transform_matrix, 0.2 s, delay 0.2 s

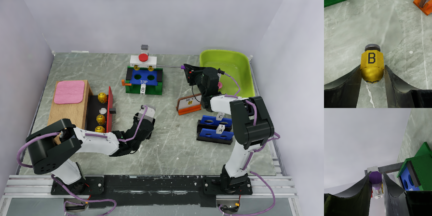R 500 -149 179, 96 20 -21, -22 1 -98, 16. L 260 36 64, 84 -27 -47, -34 -94 -6, 36. Camera -178 0 946, 51 -3 -86, -1 -100 4
right matrix: 0.190 -0.221 0.957 0.500 -0.980 0.010 0.197 -0.149 -0.053 -0.975 -0.215 0.179; gripper: 0.016
left matrix: 0.426 -0.343 0.837 0.260 -0.216 -0.937 -0.274 0.036 0.878 -0.064 -0.474 0.064; gripper: 0.036

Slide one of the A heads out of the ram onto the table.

right matrix: 0.190 -0.222 0.956 0.500 -0.980 0.008 0.196 -0.149 -0.052 -0.975 -0.216 0.179; gripper: 0.009
left matrix: 0.213 -0.304 0.929 0.271 -0.076 -0.953 -0.294 0.026 0.974 -0.008 -0.226 0.062; gripper: 0.000
